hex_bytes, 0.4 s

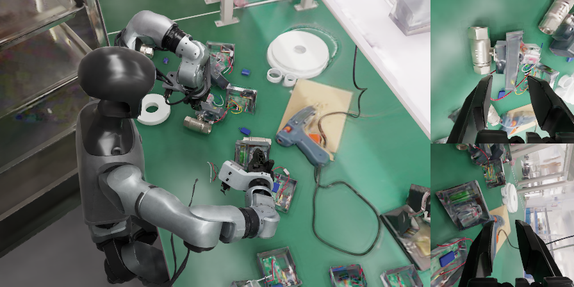R 96 825 548, 2 30 95, 31 -91 28, 23. L -42 862 756, 13 93 34, 37 -36 86, 40. Camera 972, 0 82 58, 100 0 0

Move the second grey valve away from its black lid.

8688B87FB5917E3AC5B71800800800800800800825
